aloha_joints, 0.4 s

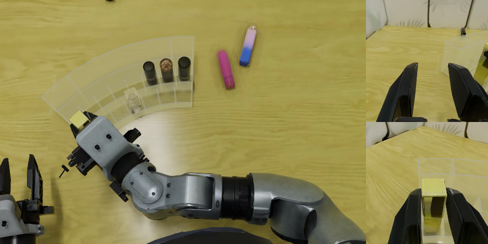R joints -55 -5 63 7 47 14 -40, 309 136 95, 79 54 -29, 56 -83 -3, 21. L joints 15 69 -26 -16 -48 -38 23, 262 234 103, 99 -7 -11, -7 -100 0, 32. Camera 119 14 708, 25 -5 -97, -19 -98 0
[0.253, 1.197, -0.450, -0.279, -0.838, -0.657, 0.404, 0.39, -0.963, -0.089, 1.097, 0.121, 0.820, 0.248, -0.706, 0.26]

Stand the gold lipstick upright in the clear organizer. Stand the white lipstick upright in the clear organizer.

[0.253, 1.197, -0.450, -0.279, -0.838, -0.657, 0.404, 0.39, -0.938, -0.069, 1.120, 0.208, 0.782, 0.179, -0.662, 0.00]
